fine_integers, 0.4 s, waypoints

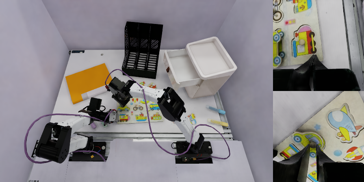R 265 118 36, 14 35 -93, 80 -59 -10, 12. L 162 142 25, 4 -85 -53, -99 4 -14, 0. Camera -169 9 957, 51 2 -86, 0 -100 -2
26486,11789,3610,-25564,-12663,-4120,1188,16180,14197,2499,15366,-17305,9963,0

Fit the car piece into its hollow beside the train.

26566,10842,3148,-25381,-12902,-4107,0,15976,14982,1453,16021,-17355,9466,0
